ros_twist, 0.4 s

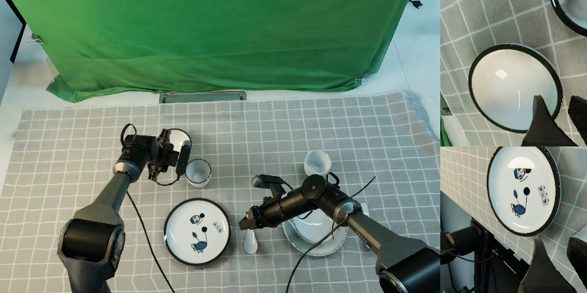R 232 -15 103, -16 68 -72, 18 -70 -69, 28. L 434 216 65, 30 -9 -95, -91 27 -32, 30. Camera 30 37 971, 44 2 -90, 1 -100 -2

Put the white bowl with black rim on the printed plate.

right_twist: {linear: {x: 0.000, y: 0.000, z: 0.000}, angular: {x: 0.00, y: 0.00, z: 0.00}}
right_gripper: {position: 0.029}
left_twist: {linear: {x: 0.008, y: -0.003, z: -0.027}, angular: {x: 0.00, y: 0.00, z: 0.00}}
left_gripper: {position: 0.030}
